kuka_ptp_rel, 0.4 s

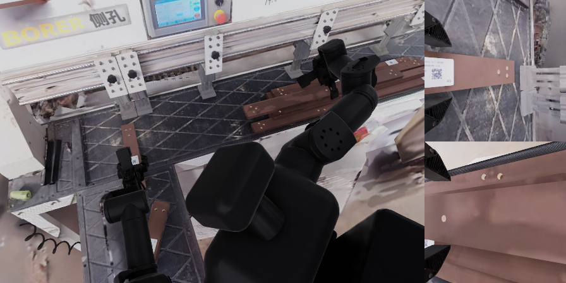R joints -116 -106 140 -49 14 -6 60, 56 -881 68, -25 -32 -91, 78 -62 0, 90. L joints -34 3 -44 -74 22 40 1, 588 -117 22, 64 -53 -56, -63 -77 1, 73. Camera -1 179 1032, 30 -46 -84, -83 -55 0

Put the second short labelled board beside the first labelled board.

R: PTP_REL {A1 0.19, A2 0.04, A3 -0.08, A4 -0.10, A5 -0.04, A6 0.12, A7 0.03}
R: GRIP(89.9)
L: PTP_REL {A1 0.09, A2 -0.03, A3 -0.02, A4 -0.15, A5 -0.02, A6 -0.01, A7 0.08}
L: GRIP(74.3)
